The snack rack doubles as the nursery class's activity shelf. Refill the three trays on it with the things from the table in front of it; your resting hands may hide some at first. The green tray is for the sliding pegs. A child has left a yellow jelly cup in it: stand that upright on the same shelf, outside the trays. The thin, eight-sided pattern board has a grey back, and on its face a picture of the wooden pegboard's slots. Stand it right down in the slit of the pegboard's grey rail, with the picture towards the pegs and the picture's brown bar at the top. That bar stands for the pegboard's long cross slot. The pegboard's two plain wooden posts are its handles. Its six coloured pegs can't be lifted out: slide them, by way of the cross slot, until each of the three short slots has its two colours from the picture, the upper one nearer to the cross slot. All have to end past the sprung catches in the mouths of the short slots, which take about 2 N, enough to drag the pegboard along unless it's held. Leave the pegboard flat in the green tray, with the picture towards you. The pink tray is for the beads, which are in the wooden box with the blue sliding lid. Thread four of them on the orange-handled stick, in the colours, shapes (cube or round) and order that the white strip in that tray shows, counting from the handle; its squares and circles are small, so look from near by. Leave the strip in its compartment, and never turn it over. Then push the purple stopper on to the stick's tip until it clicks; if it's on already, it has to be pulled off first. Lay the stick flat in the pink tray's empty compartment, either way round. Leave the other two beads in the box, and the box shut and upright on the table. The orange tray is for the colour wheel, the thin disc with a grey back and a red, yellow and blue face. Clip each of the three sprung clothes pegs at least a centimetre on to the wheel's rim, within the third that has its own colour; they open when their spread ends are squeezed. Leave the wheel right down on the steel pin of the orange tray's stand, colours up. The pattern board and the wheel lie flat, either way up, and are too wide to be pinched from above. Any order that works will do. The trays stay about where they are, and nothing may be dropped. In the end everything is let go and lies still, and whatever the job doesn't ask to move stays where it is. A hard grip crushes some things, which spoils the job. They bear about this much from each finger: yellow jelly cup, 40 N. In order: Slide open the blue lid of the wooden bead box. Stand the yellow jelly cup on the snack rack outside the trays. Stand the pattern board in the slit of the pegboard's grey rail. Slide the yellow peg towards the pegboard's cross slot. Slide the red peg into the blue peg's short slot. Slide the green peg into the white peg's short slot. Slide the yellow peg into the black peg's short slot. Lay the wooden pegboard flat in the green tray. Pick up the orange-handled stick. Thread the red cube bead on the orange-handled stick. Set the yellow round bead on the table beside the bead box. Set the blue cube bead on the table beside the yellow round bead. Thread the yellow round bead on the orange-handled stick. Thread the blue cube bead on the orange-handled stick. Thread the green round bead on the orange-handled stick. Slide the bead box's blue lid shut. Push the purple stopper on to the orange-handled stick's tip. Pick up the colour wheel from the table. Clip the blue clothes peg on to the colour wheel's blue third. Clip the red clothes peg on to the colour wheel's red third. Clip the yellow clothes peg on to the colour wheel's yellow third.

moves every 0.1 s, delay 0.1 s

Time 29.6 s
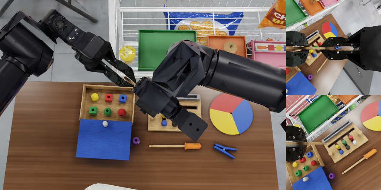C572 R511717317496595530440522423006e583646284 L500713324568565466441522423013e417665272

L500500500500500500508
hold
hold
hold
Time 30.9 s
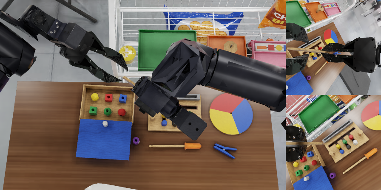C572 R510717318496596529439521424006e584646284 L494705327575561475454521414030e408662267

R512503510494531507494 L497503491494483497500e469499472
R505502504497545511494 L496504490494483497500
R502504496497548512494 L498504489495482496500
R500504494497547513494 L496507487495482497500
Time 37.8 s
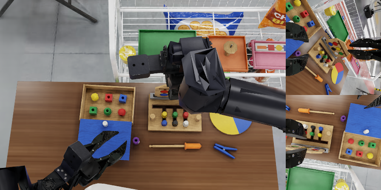C572 R524723322492600500483499598025e594655278 L492728291560553559570500428031e378662220

R501497497504454499500
R505500501504451499500
R505500502504450500500
R505500503504448500500
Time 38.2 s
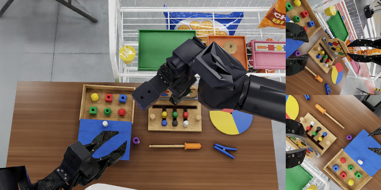C572 R523722319492600500428495569025e600649276 L492728291560553559570500428031e378662220

R505500503504446499500
R504500504504447499500
R504499503503464500500
R505499503503462500500
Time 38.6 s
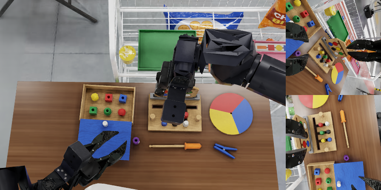C572 R523722319492600500401492510025e598645278 L492728291560553559570500428031e378662220

R503500503504454499500e473498513
R501499504504451499500e465500515
R499499503503451500500
R500498502503451500500
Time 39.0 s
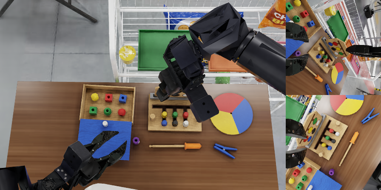C572 R524723320494600501418495444025e589644283 L492728291560553559570500428031e378662220

R497497501502452501500
R499495500504446500500
R502493501505435499500e516440497
R505492500506423498500e523431492
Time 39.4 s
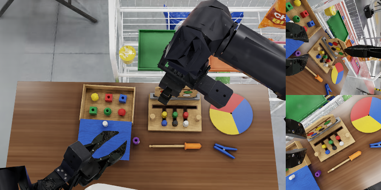C572 R522725321491600501450496413025e583639285 L492728291560553559570500428031e378662220

R509490495506411496500e528430487
R515491484505401492500e530437484
R523494473504397488500e531449482
R530499466504399484500e528463483
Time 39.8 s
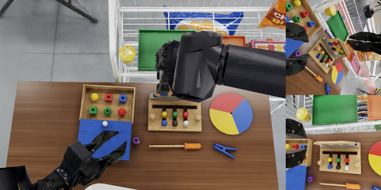C572 R516722329482598508510510401025e588626283 L492728291560553559570500428031e379663220

R535504468504412484500e520475487 L507511508
R534506476505426486500e511482492 L515522515
R530506486504441490500e502486496 L518522516
R521515492504462492500 L519522516
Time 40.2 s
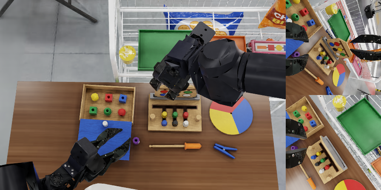C572 R519722321489599501587511451025e593618280 L496734295560554559570501429031e382669222

R510525495505480494500 L519524517
R500527491503489497500 L519523515
R499527489502490497500e477492506 L519521517
R499527491503490497500e472488507 L520520518
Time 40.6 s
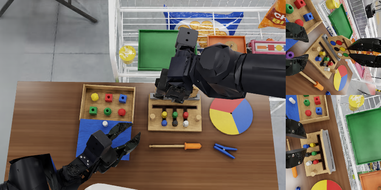C572 R522731318495600505598506481025e590618281 L503744301560554559570500429031e390680226

R503522494504490496500 L519517517
R503515496502495497500 L513510510
R501513497501497499500 L506503504e507507499
R500516498501497499500e478492503 L502500501e503504497
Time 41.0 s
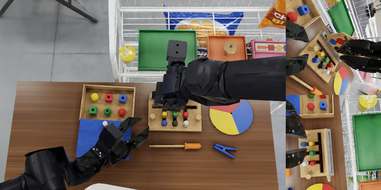C572 R522739316498600508600503492025e581615284 L508750307560554559570500429031e396686229

R502515499501497498500e477492503
R502511501502498499500
R502509501501499499500 L502500500
R501508498500498499500e483495501
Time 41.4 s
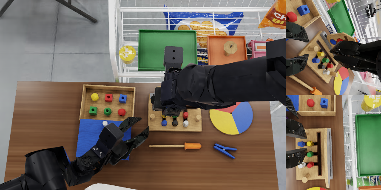C572 R522744315499599510600501496025e574614285 L508750307560554559570500429031e397687228

R500508499e480493500
R502506502501499499500
R502507502501499499500
R500506500
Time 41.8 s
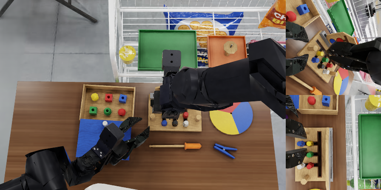C572 R522748314500599510600500498025e569613285 L509750307560553559570500428031e397687228

R500503500e492497500
Re493496499
R501499503
hold
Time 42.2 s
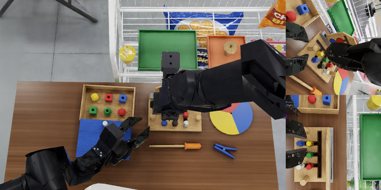C572 R522749314500599510600500499025e567613286 L509750307560553559570500428031e397687228

hold
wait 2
L505503506
L511506511
L513507513
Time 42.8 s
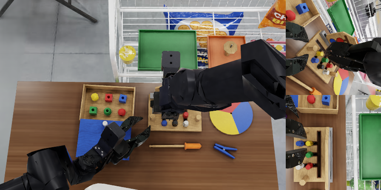C572 R522749314500599510600500499025e567613285 L510751308560553559570500429031e398688229

L511508511
L508508509
L507506507
L505503505
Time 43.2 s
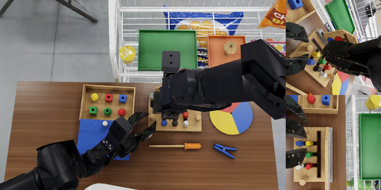C572 R522749314500599510600500499025e567612285 L514754312560553559570500429031e403691232

L503502503
L502502502
L501501501500500499469
L501499500500500499469
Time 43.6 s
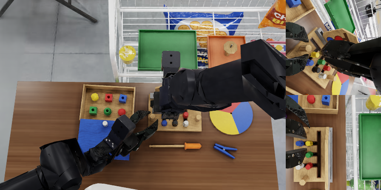C572 R522749314500599510600500499025e567612285 L515755313561553559570500429027e405692233

L500501499500500500477
L499501499500500501485
L499501499500500501485
L499501500500500500485
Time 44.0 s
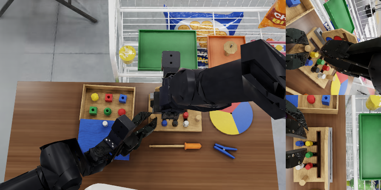C572 R522749314500599510600500499025e567612285 L516755313561553559570500429016e405692233

L499504499499500501490
L498506498498500502490
L497509497497500503490
L496511496497500503490
L496511496497500502490
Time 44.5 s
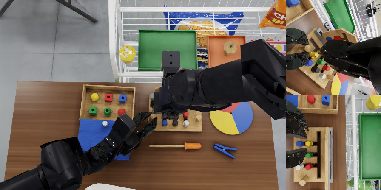C572 R522749314500599510600500499025e567613285 L516755314560554559570500428016e405692233

L496511496498500502490
L496511496
L496511496
L496511496498500502490
L496511496498500502490
L496511495498500502490
L496511495498500502490
L496511495498500502490
L496511495498500502490
L496511495498500502490
L496511495498500502490
L496511495498500502490
L496511495498500502490
R500507499 L496510495498500502490
R500515499 L496509495498500502490
R501521497 L496509495498500502490
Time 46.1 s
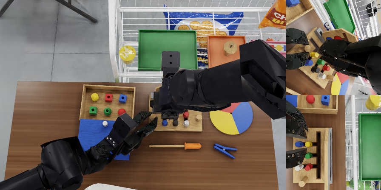C572 R522750315500599511600500499025e566614286 L516755314560554559570500428016e405692233

R501523498 L496509495
R501516499 L496509496
R501507499e492501500 L496509496
R499503498500499501481e493497500 L496509496
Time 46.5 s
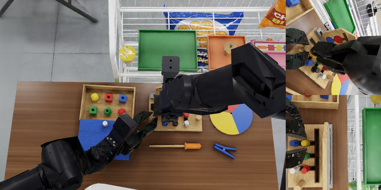C572 R523757315500599511600500498025e565618287 L516755314560554559570500428016e405692233

R498501498500499501481 L496509496
R499501498500500500486 L496509496
R500500499500500500494 L496509496
R500500498500500500494 L496509496
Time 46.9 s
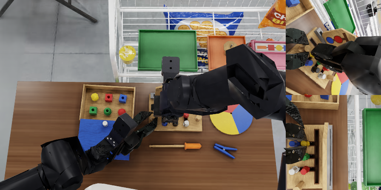C572 R522757314500599511600501499013e563618287 L516755314560554559570500428016e405692233

R500500498500500500494 L496509496
R500500501 L496509496
R499499503 L496509496
R499499505 L496509496
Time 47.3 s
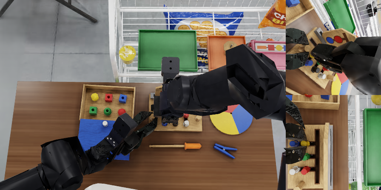C572 R522757314500599511600501499013e563618287 L516755314560554559570500428016e405692233

R499499506 L496509496
R499499507 L496509496
R499499508 L496509496
R499499508 L496509496
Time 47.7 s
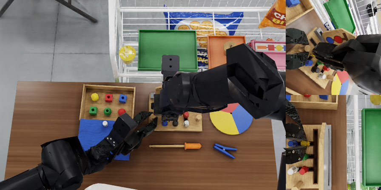C572 R522757316500599510600501499013e563618287 L516755314560554559570500428016e405692233

R499499508 L496509496
R499499508 L496509496
R499499508 L496509496
R499498512 L496509496
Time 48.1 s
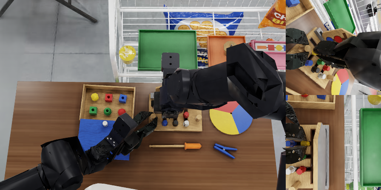C572 R523757317500600510600500499013e563619287 L516755314560554559570500428016e405692233

R499498514 L496509496
R500498515 L496509495
R500498511 L496509495
R500499507501500500514 L496509496
